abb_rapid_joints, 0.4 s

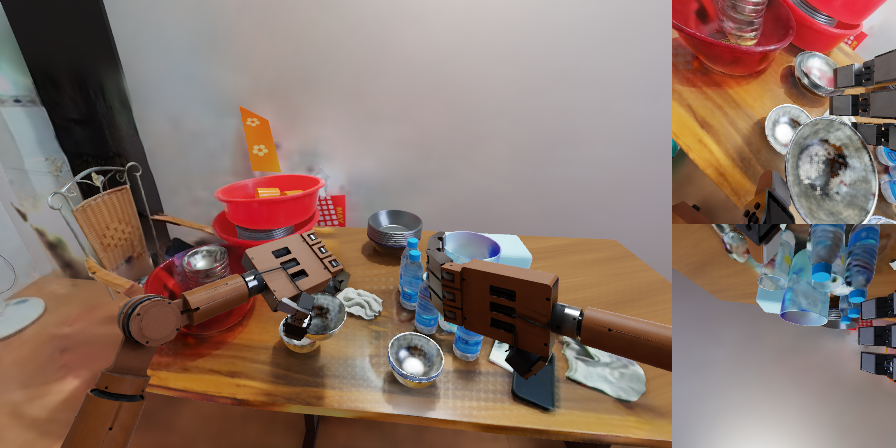R joints 131 -58 -106 -124 -121 -65 97, 570 -316 240, 61 -77 -19, -69 -40 -60, 114, tips -129 -30 147, -227 -163 110, -204 -195 108, -177 -221 95. L joints -117 -89 -76 104 -43 -53 -127, 594 92 163, 8 38 -92, 100 2 9, 82, tips -129 47 139, -190 155 111, -146 169 127, -121 194 115. Torso joints 461. Base. Camera 76 -1 642, 89 2 -45, 1 -100 -2
T_ROB_R: MoveAbsJ [131.3,-57.9,-105.9,-123.7,-120.7,-64.8,96.9], vmax, fine, tool0;
T_ROB_R: g_MoveTo 114.0;
T_ROB_R: Set_thumb [-129.3,-30.0,147.2];
T_ROB_R: Set_index [-227.4,-162.8,110.1];
T_ROB_R: Set_middle [-204.3,-195.3,107.7];
T_ROB_R: Set_ring [-176.6,-221.3,94.9];
T_ROB_L: MoveAbsJ [-116.6,-89.2,-76.4,104.3,-42.6,-52.9,-126.9], vmax, fine, tool0;
T_ROB_L: g_MoveTo 82.0;
T_ROB_L: Set_thumb [-129.0,47.4,138.6];
T_ROB_L: Set_index [-190.3,154.9,111.3];
T_ROB_L: Set_middle [-146.1,168.8,126.9];
T_ROB_L: Set_ring [-120.7,194.3,114.7];
Set_torso [461.3];
Set_base [0.0,0.0,0.0];

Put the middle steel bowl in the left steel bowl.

T_ROB_R: Set_thumb [-128.9,-29.9,147.3];
T_ROB_R: Set_index [-226.8,-162.5,110.6];
T_ROB_R: Set_middle [-204.0,-195.1,107.9];
T_ROB_R: Set_ring [-176.1,-221.0,95.4];
T_ROB_L: MoveAbsJ [-118.1,-88.0,-77.5,98.7,-48.8,-53.2,-121.4], vmax, fine, tool0;
T_ROB_L: g_MoveTo 81.1;
T_ROB_L: Set_thumb [-128.8,47.4,138.6];
T_ROB_L: Set_index [-190.3,154.9,111.2];
T_ROB_L: Set_middle [-146.5,169.1,126.7];
T_ROB_L: Set_ring [-121.0,194.5,114.5];
